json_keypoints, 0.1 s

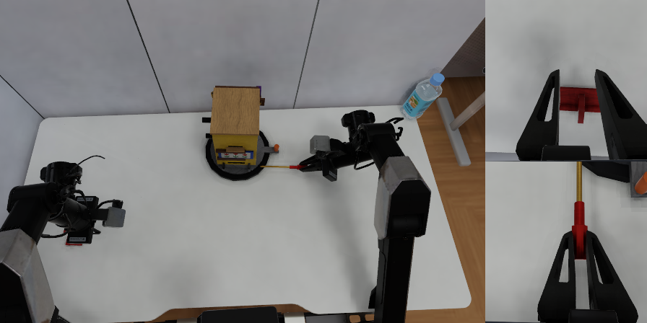R 430 -192 63, 6 77 -64, 100 -9 -1, 13. L 292 347 70, 7 -5 -100, -100 6 -7, 32. Camera 72 -12 879, 42 -1 -91, -5 -100 -1
{"right": {"points": [422.9, -284.1, 139.1, 413.9, -190.4, 62.9, 446.6, -193.3, 62.6]}, "left": {"points": [283.9, 352.8, 189.4, 266.6, 348.6, 67.9, 318.1, 345.4, 71.7]}}

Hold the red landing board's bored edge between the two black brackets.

{"right": {"points": [423.0, -283.9, 139.0, 420.3, -190.9, 62.6, 440.2, -192.6, 62.4]}, "left": {"points": [287.0, 378.7, 186.9, 266.5, 384.9, 66.0, 318.4, 381.4, 68.2]}}
